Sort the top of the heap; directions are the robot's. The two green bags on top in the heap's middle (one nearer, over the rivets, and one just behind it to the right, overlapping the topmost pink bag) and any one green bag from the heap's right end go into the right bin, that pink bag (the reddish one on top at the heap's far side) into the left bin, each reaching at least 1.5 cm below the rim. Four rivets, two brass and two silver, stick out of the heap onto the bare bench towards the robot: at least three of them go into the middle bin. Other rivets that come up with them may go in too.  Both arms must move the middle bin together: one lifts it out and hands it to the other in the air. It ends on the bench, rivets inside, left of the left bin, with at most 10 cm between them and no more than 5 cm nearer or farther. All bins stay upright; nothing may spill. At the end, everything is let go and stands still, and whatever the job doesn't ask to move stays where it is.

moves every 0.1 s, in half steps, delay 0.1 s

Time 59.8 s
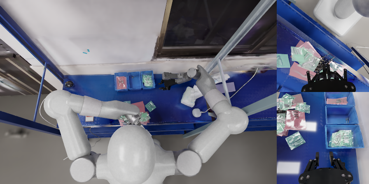C569 R537763360429570500490490599028e604689287 L493773297506600502427506432002e418670298

L498500530499492497499
L499498560500486496499
L497498572501484494499
L496500570501486494499
L497500572502484492499
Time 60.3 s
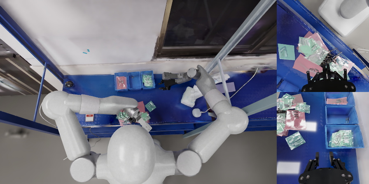C569 R537763360429570500490490599028e604689287 L493772310510599503435509425002e416671298

L496500570503484495499
L496502570503484495499e487528504
L497502572501486494499e487530504
L500500567500486491499
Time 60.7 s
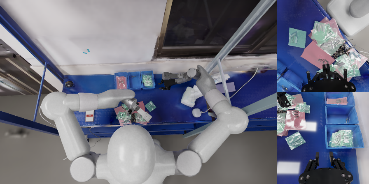C569 R537763360429570500490490599028e604689287 L493772323514599506442512419002e414674298

L498498571502484492499
L497498572501484494499
L499500569501484494499
L500500567501486494499
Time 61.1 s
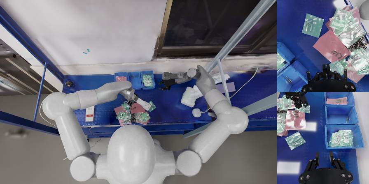C569 R537763360429570500490490599028e604689287 L492771339518598509453517413002e414678300

L499500569502486492499
L499500569502486492499e504530509
L499500569501484494499e508534511
L501502570501484494499
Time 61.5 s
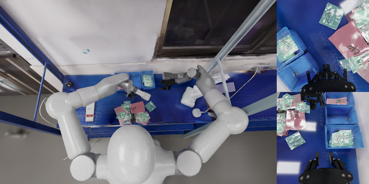C569 R537763360429570500490490599028e604689287 L492771353522597512463520409002e416682301

L500500567501486494499
L498502566501486494499
L498500571502484492499
L498502566501486494499
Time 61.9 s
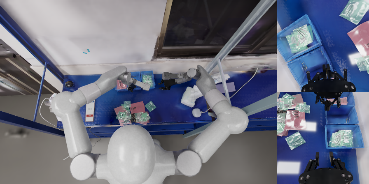C569 R537763360429570500490490599028e604689287 L492771365525595516473523407002e420686303

L500510567501486494499
L503518566501484494499
L502522559501486494499
L500514531500492496499e517530506
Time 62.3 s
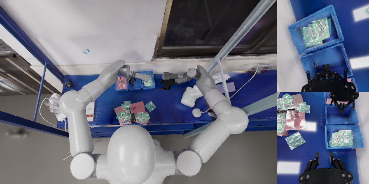C569 R537763360429570500490490599028e604689287 L493773379528594519483525405002e425691305

L501524512e510530503
L504534506
L502536505
L502530505
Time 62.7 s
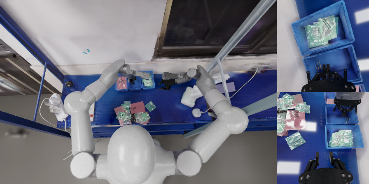C569 R537763360429570500490490599028e604689287 L494777381529594520485525404002e428696306

L498526504
L498522504
L498518504
L499518502
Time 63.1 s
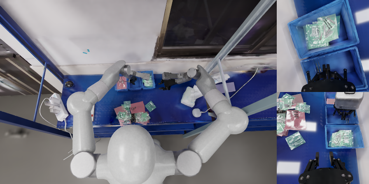C569 R537763360429570500490490599028e604689287 L494781382529594520485525404002e430698306

L499520502
L497514501
L496510500499500502515
L496508500499500502515
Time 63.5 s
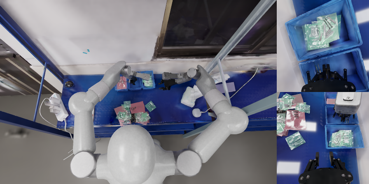C569 R537763360429570500490490599028e604689287 L494783382529594520485525404004e432700307

L498508499499500502512
L498506499
L496504498
L496504498
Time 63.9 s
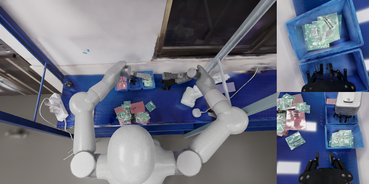C569 R537763360429570500490490599028e604689287 L494783383528594520485525404016e432700307

L496504498
L496504498
hold
hold
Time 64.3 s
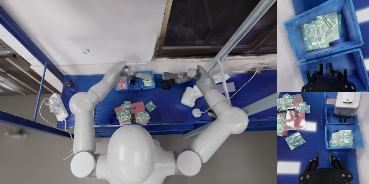C569 R537763360429570500490490599028e604689287 L494783382528594519484524404016e431698306

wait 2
L500458500
L501418498
L500412487504510500500
L499438466504520502500
L495472444502530505500
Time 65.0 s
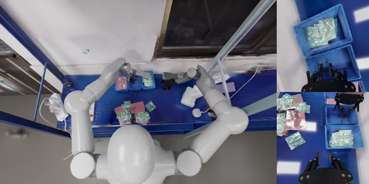C569 R537763360429570500490490599028e604689287 L493771376528594517475524406016e426692305

L494490436501536507500
L491500428500536509511
L493500429501536507511
L493500429501536507508e464492487
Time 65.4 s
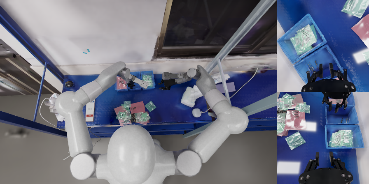C569 R537763360429570500490490599028e604689287 L492771364527596511453523415025e420688303

L491502428503536508500e468492488
L497500427502536505500
L494500428501536507500
L492502431501534507500
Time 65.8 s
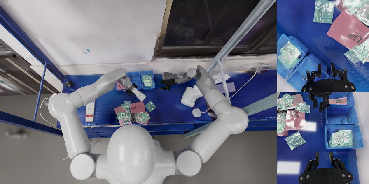C569 R537763360429570500490490599028e604689287 L490771349523597505432520430026e414685301

L493502429501536507500
L493502429501536507500
L493500429501536507500
L494502428500536509500
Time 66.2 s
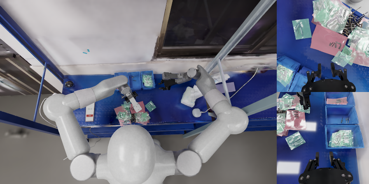C569 R537763360429570500490490599028e604689287 L489772334519598500415516450026e411682299

L493502429503536508500
L493502429503536508500
L492500427501536507500
L494502428501536507500e507470495
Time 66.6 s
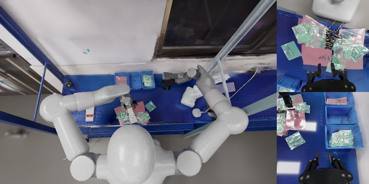C569 R537763360429570500490490599028e604689287 L487773318512599497403511477026e410679298

L493504429501536507500e511470496
L491510433502538510500
L493514434500536509500
L495520439501534507500
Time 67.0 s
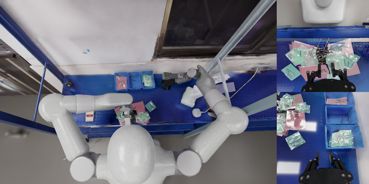C569 R537763360429570500490490599028e604689287 L485776304505600495400505502026e412676298

L496522451502528505500
L498520459500524504500
L500512478498512504500e519486503
L499512484499510502500e519486503
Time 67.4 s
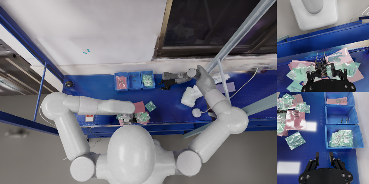C569 R537763360429570500490490599028e604689287 L485779298502600495401503515026e414675299

L497512487501512503500
L498512481501512503500
L499510484499510502500
L498510486499508502500
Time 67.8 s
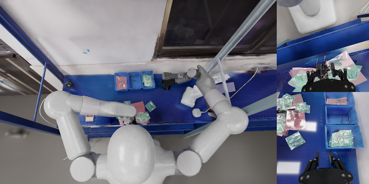C569 R537763360429570500490490599028e604689287 L484781295500600495403501522026e417674299

L500510487499508502500
L500510487499508502500
L500510487500508500500
L502506492
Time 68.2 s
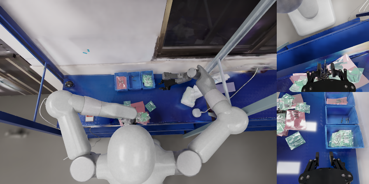C569 R537763360429570500490490599028e604689287 L484783293499600496404500528026e418675300

L500502496e509494500
Le509492500
hold
hold
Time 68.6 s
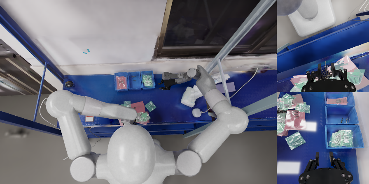C569 R537763360429570500490490599028e604689287 L484784293499600495404500528026e419674300

hold
L498526495505512498485
L494552490511524496485
L492552485505516498489
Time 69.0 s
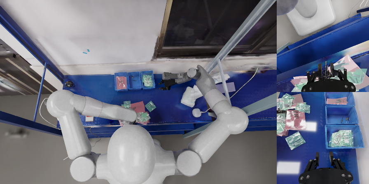C569 R537763360429570500490490599028e604689287 L483788293500600500407500537014e420676301

L495540488
L502520505
L504508513
L505502512502500501489e496512503
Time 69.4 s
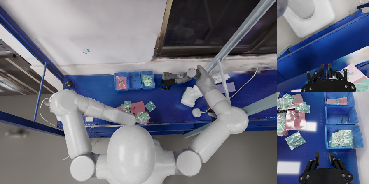C569 R537763360429570500490490599028e604689287 L483793292500600500408500538012e421679302

L503500504500500500489e495512502
L503500499498500499495
hold
hold
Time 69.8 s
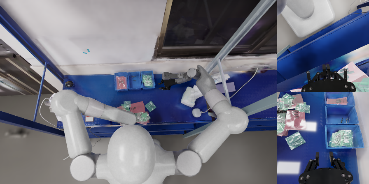C569 R537763360429570500490490599028e604689287 L483793293500600500408499539002e421681303

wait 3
L497500492
L493498483
L494478486
L495460493
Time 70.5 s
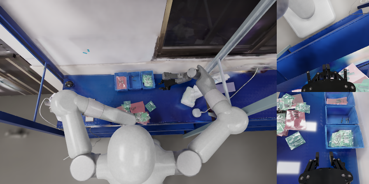C569 R537763360429570500490490599028e604689287 L483792290500600499408500538002e420679302

L500438509503498499499
L502426519503494499499
L505422534502484496499
L508424542501474494499e462468472
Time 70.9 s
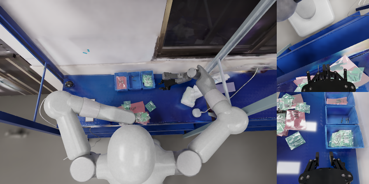C569 R537763360429570500490490599028e604689287 L483779292500600499406501533002e416673298

L504454531503482495499
L502484514502494496499
hold
hold
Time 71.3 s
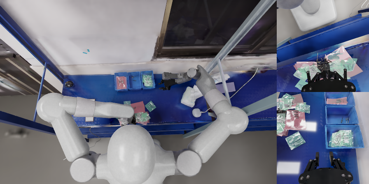C569 R537763360429570500490490599028e604689287 L484773296503600500403503525002e412670296

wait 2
L502498528499484497499
L506498555498470495499
L508500569497462492499
L506500568497462492499
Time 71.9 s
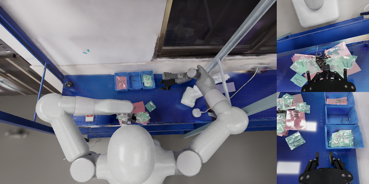C569 R537763360429570500490490599028e604689287 L485772307507600499400508505002e410672296

L504500567497460492499
L506500568497462492499
L506500568497462492499
L506500568499462493499
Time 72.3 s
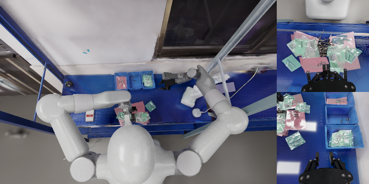C569 R537763360429570500490490599028e604689287 L486772318512599500403512481002e410674296

L506498568499462493499
L506498568498462490499
L509498567498462490499
L507500566497462492499
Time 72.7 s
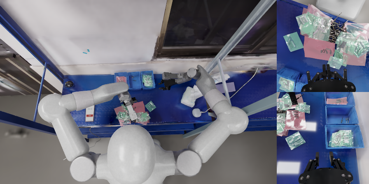C569 R537763360429570500490490599028e604689287 L488772334519598503414518452002e410678298

L509500567497462492499
L509500567497462492499
L509498567497464492499
L509498567497464492499
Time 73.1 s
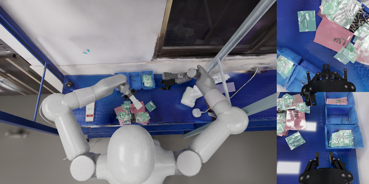C569 R537763360429570500490490599028e604689287 L489771346523597507429521433002e412681299

L509500567497462492499
L509500567498462490499e514532512
L509500567498462490499e516534513
L508500564497462492499
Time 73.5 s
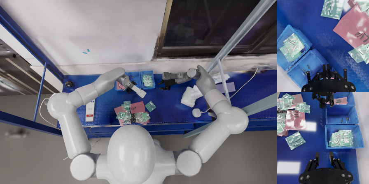C569 R537763360429570500490490599028e604689287 L490771360526596512451524416002e416685302

L510500565497464492499
L510498565497464492499
L510510561497464492499
L511520555497468492499
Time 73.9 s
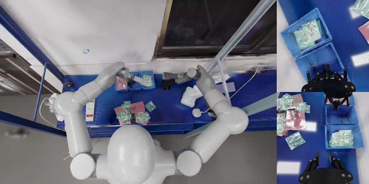C569 R537763360429570500490490599028e604689287 L492772375528594518479525405002e422691304

L506518528498482495499
L505526512498494499499
L507532508
L508536506e513532504
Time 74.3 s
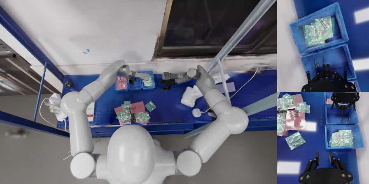C569 R537763360429570500490490599028e604689287 L493777379528594519484524404002e426695306

L502530505e508528502
L506524501
L505518503
L505516503
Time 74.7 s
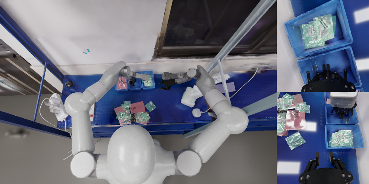C569 R537763360429570500490490599028e604689287 L493781379528594519485524404002e428699306

L503516504
L503516504
L502512501
L501508498500500500515
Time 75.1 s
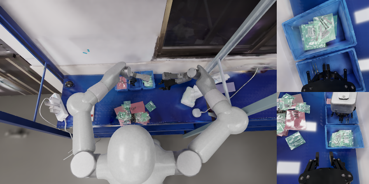C569 R537763360429570500490490599028e604689287 L494783380528594519485524404002e429700306

L500506500500500500515
L501506498500500500512
L498504499
hold
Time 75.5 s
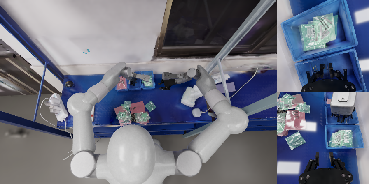C569 R537763360429570500490490599028e604689287 L494784380528594519485524404016e429700306

hold
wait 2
L501458498
L501416498
L500414487504510502500
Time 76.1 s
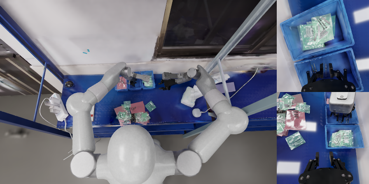C569 R537763360429570500490490599028e604689287 L494777379528594518484523404016e427698306

L497440470503520504500
L494474450502530505500
L492490445504536506500
L491502437503536508511
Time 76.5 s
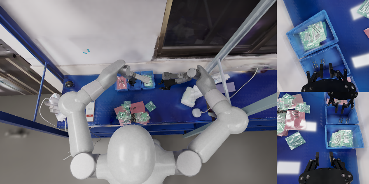C569 R537763360429570500490490599028e604689287 L493770369528595514462525411017e421690304

L491502437503536508511
L493502438503536508508
L490502439503536508500
L491502437501536507500
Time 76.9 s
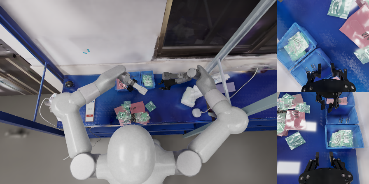C569 R537763360429570500490490599028e604689287 L491771356526596509439523424026e415687302

L491500437501536507500
L493500438503536508500
L491502437503536508500
L491502437502538510500
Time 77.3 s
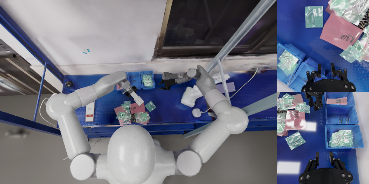C569 R537763360429570500490490599028e604689287 L490772343522598504420520443026e412684300

L491502437502536510500
L493502438503536508500
L491502437501536507500
L491502437501536507500
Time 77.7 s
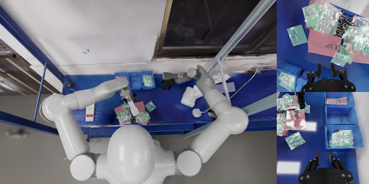C569 R537763360429570500490490599028e604689287 L488773330517599500407516466026e410681298

L490502439503536508500
L491502437503536508500
L491502437503538508500
L490506439503538508500e506474496
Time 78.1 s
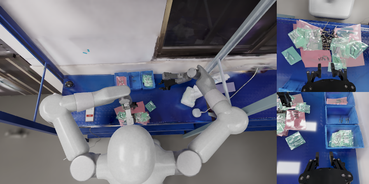C569 R537763360429570500490490599028e604689287 L487773319512599499401512489026e409679298

L492508440503536508500e511472496
L493512443503536508500
L493518443503536508500
L492522449501534507500
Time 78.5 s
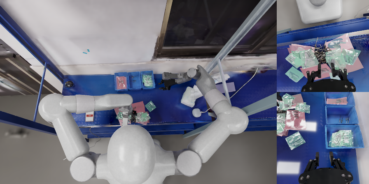C569 R537763360429570500490490599028e604689287 L485776306505600498402506518026e411676298

L495522457501530507500
L496520467502524505500
L499510479498512504500
L497510483499510502500e514490503
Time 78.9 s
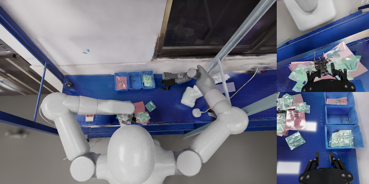C569 R537763360429570500490490599028e604689287 L484779301502600498405503531026e414676299

L498512486501512503500e516490504
L496512485500512504500
L497510487501510503500
L497510487501508503500
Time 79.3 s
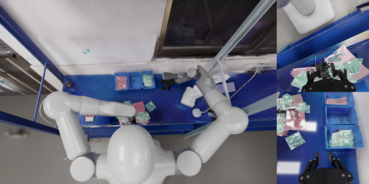C569 R537763360429570500490490599028e604689287 L484782298500600499408501538026e416675300

L498510486499508502500
L499510488501510503500
L498508490501508503500
L499504493
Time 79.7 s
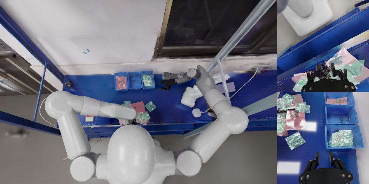C569 R537763360429570500490490599028e604689287 L483783296499600499410499543026e417676300

hold
hold
hold
L496520494500500500485
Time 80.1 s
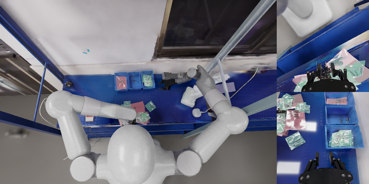C569 R537763360429570500490490599028e604689287 L483783296499600499410499543026e418677300

L494542490500502500485
L495538488498502499489
L499524493
L504512506
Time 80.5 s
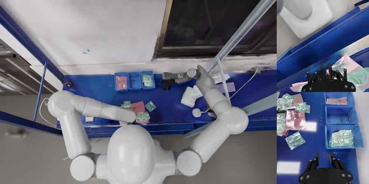C569 R537763360429570500490490599028e604689287 L482789295499600499410499544011e418680301

L505508512
L506508510
L504506509
L503506508
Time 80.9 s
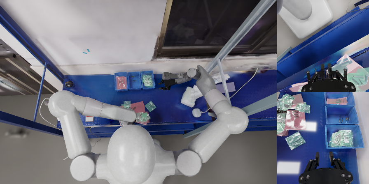C569 R537763360429570500490490599028e604689287 L482789295499600499411499545010e418680302

L500500500500500500500
L500500500
L500490500
L500492500
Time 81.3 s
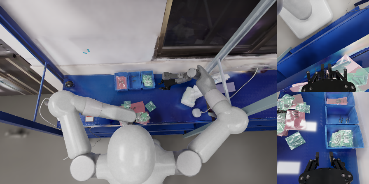C569 R537763360429570500490490599028e604689287 L482789295498600499411499545010e418680301

L500494500
hold
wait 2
L498498495501498498500
L496500489502496496500
